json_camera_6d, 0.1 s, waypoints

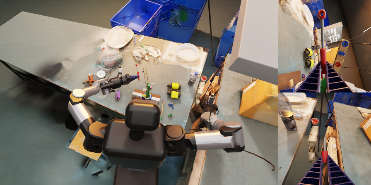R 579 76 1234, 38 -47 80, 92 19 -33, 14. L -10 -132 1226, 90 -34 27, 17 -30 -94, 13. Camera 1221, 1 -49 -87
{"right": {"position": [0.579, 0.076, 1.234], "rotation": [-0.001, -0.860, -0.510, 0.925, 0.194, -0.328], "gripper": 0.014}, "left": {"position": [-0.010, -0.132, 1.226], "rotation": [-0.404, -0.890, 0.209, 0.172, -0.299, -0.939], "gripper": 0.013}}

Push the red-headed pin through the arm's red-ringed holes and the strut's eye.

{"right": {"position": [0.546, 0.062, 1.232], "rotation": [-0.132, -0.831, -0.540, 0.941, 0.067, -0.332], "gripper": 0.000}, "left": {"position": [0.018, -0.106, 1.259], "rotation": [-0.413, -0.875, 0.253, 0.138, -0.335, -0.932], "gripper": 0.000}}
